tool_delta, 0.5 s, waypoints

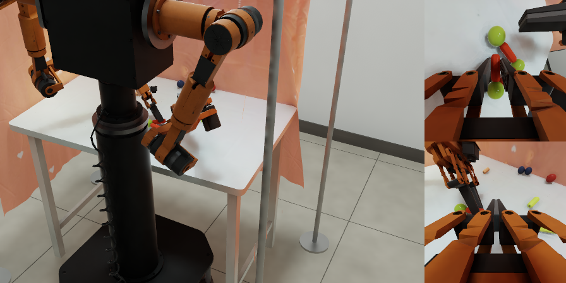R -138 983 1708, -35 53 78, 91 0 41, 0. L -201 1027 1720, 50 77 -39, 23 -55 -80, 17. Camera 1056, 0 55 84, 100 0 0

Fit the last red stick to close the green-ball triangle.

R494500518500500500500 L500500500500500500495
